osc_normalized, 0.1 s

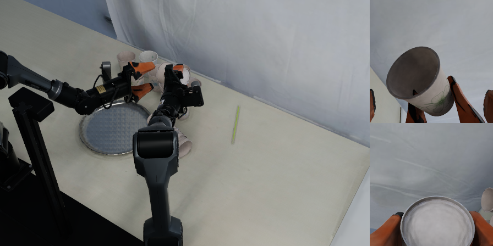R 429 -78 269, 95 31 -8, 0 -25 -97, 56. L 372 2 271, 88 -47 2, -13 -19 97, 96. Camera -496 -666 1215, 59 36 -72, 53 -85 0

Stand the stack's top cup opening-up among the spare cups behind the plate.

[0.009, 0.009, -0.001, 0.100, 0.018, -0.019, 0.09, -0.015, -0.005, -0.001, -0.093, 0.013, 0.005, -0.92]
